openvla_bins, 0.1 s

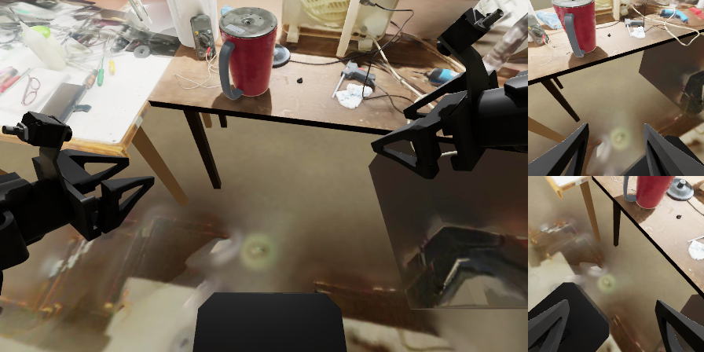R 183 -64 321, -49 -6 87, 71 -60 36, 84. L -190 -4 342, 50 -36 79, 82 50 -30, 54. Base. Camera 534, 0 -51 -86

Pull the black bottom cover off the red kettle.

128 128 128 128 128 128 216 128 128 128 128 128 128 139 132 128 128
